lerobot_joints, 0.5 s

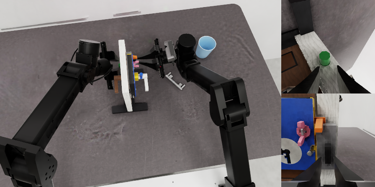R joints 9 147 104 41 -81 -4, 527 -54 117, 2 100 -1, 100 -2 0, 18. L joints -23 128 109 -30 19 -109, 520 33 119, 45 -53 -72, 85 0 52, 26. Camera 149 -6 747, 35 -4 -94, -14 -99 -1
{"right_j1.pos": 8.5, "right_j2.pos": 147.2, "right_j3.pos": 103.6, "right_j4.pos": 40.7, "right_j5.pos": -80.9, "right_j6.pos": -3.8, "right_grip.pos": 20, "left_j1.pos": -23.0, "left_j2.pos": 127.7, "left_j3.pos": 108.5, "left_j4.pos": -30.4, "left_j5.pos": 18.8, "left_j6.pos": -109.4, "left_grip.pos": 29}

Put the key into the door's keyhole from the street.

{"right_j1.pos": 8.7, "right_j2.pos": 133.0, "right_j3.pos": 96.8, "right_j4.pos": 3.7, "right_j5.pos": -47.3, "right_j6.pos": -10.7, "right_grip.pos": 28, "left_j1.pos": -16.6, "left_j2.pos": 121.7, "left_j3.pos": 101.8, "left_j4.pos": -33.3, "left_j5.pos": 21.3, "left_j6.pos": -103.9, "left_grip.pos": 29}
